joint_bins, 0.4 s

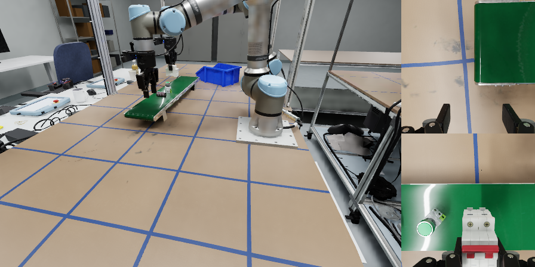R joints 114 -64 77 -103 -91 28, 561 14 201, 0 0 -100, -6 -100 0, 38. L joints -66 -95 -108 -67 91 28, 509 462 182, 0 0 -100, -6 -100 0, 64. Camera 128 1239 458, 17 -85 -49, -98 -20 0

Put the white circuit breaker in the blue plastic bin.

128 128 128 128 128 128 0 128 128 128 128 128 128 185
